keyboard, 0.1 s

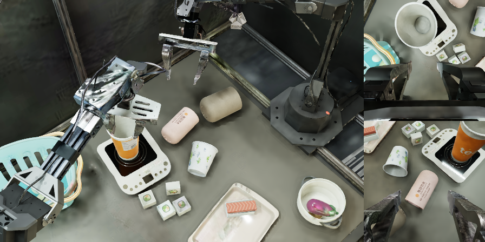R -2 911 727, -14 75 -65, -98 -1 21, 64. L -137 870 533, -9 100 0, 98 9 -16, 41. Camera 1099, 0 84 54, 100 0 0

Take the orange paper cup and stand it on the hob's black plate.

esc
